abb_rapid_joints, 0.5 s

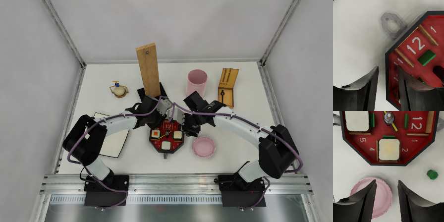R joints 40 86 61 -42 -22 -41, 215 -68 118, 5 52 -86, 100 -8 0, 31. L joints -36 95 51 -11 7 12, 292 78 50, 37 -43 -82, -76 -65 0, 29. Camera -160 2 970, 49 3 -87, 0 -100 -3
T_ROB_R: MoveAbsJ [40.1,85.6,60.8,-42.2,-22.0,-41.2], vmax, fine, tool0;
T_ROB_R: g_MoveTo 31.5;
T_ROB_L: MoveAbsJ [-35.9,95.4,50.8,-10.8,6.7,12.3], vmax, fine, tool0;
T_ROB_L: g_MoveTo 28.9;

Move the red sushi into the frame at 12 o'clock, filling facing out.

T_ROB_R: g_MoveTo 31.9;
T_ROB_L: MoveAbsJ [-35.9,95.4,50.5,-10.1,6.6,12.3], vmax, fine, tool0;
T_ROB_L: g_MoveTo 0.0;
